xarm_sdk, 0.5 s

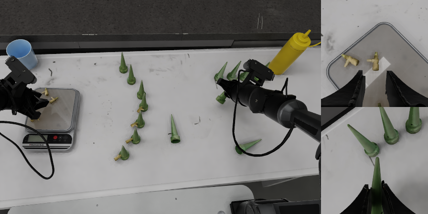R 367 -304 88, 64 -2 -77, -39 -87 -30, 12. L 348 270 84, 38 -40 -83, -73 -69 -1, 25. Camera 2 5 718, 44 -11 -89, -8 -99 9
right.set_servo_cartesian([367.5, -303.9, 88.3, -158.3, -34.3, -36.6])
right.set_gripper_position(106)
left.set_servo_cartesian([348.5, 270.0, 84.1, -179.7, -33.6, -46.8])
left.set_gripper_position(212)

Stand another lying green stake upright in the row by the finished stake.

right.set_servo_cartesian([408.0, -283.0, 117.1, -159.2, -61.4, -24.3])
right.set_gripper_position(0)
left.set_servo_cartesian([348.4, 269.9, 84.1, -179.8, -33.6, -46.8])
left.set_gripper_position(206)
